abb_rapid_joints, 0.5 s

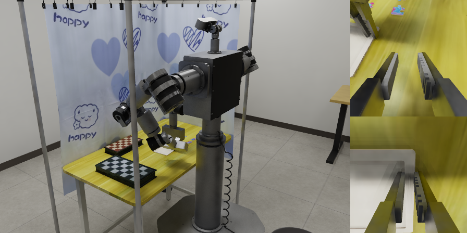R joints 147 -110 -20 46 71 -64 -18, 316 -79 14, -1 0 -100, -100 -8 1, 9. L joints -139 -99 -108 -69 50 44 -143, 222 -15 61, 22 -76 -61, -96 -28 0, 20. Camera -761 1381 901, 55 -76 -34, -81 -59 0
T_ROB_R: MoveAbsJ [146.8,-110.0,-20.2,46.3,71.1,-64.1,-18.1], vmax, fine, tool0;
T_ROB_R: g_MoveTo 9.2;
T_ROB_L: MoveAbsJ [-139.3,-98.8,-107.9,-69.0,50.1,44.3,-142.7], vmax, fine, tool0;
T_ROB_L: g_MoveTo 19.8;

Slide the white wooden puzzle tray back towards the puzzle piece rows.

T_ROB_R: MoveAbsJ [146.9,-110.3,-20.1,44.5,72.3,-63.7,-20.5], vmax, fine, tool0;
T_ROB_R: g_MoveTo 24.2;
T_ROB_L: g_MoveTo 20.0;
